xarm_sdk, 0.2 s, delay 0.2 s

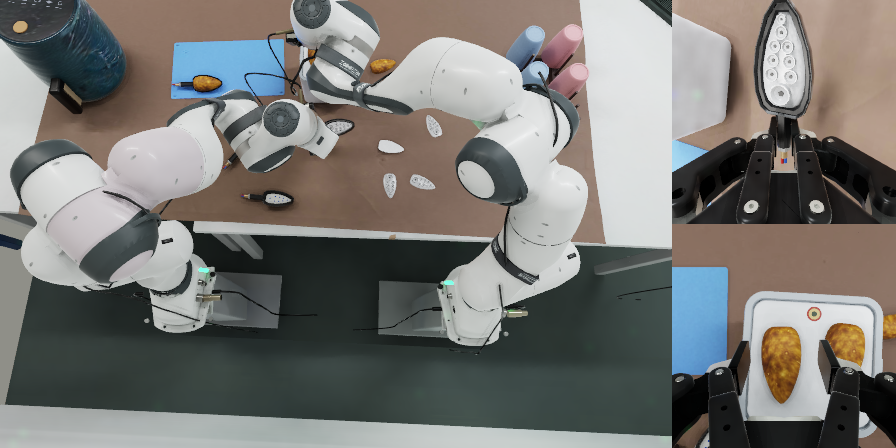R 584 51 176, 47 4 -88, 9 -100 0, 57. L 384 39 73, 38 -15 -91, -92 -19 -36, 15. Camera -142 -28 1145, 24 1 -97, 4 -100 0
right.set_servo_cartesian([584.5, 51.0, 175.5, -179.8, -27.9, 4.8])
right.set_gripper_position(551)
left.set_servo_cartesian([384.2, 39.2, 73.1, -158.6, -12.1, -83.2])
left.set_gripper_position(148)

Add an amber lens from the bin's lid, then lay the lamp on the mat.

right.set_servo_cartesian([587.9, 53.5, 171.5, -179.9, -27.7, 5.6])
right.set_gripper_position(555)
left.set_servo_cartesian([384.2, 39.1, 73.0, -158.6, -12.2, -83.2])
left.set_gripper_position(0)
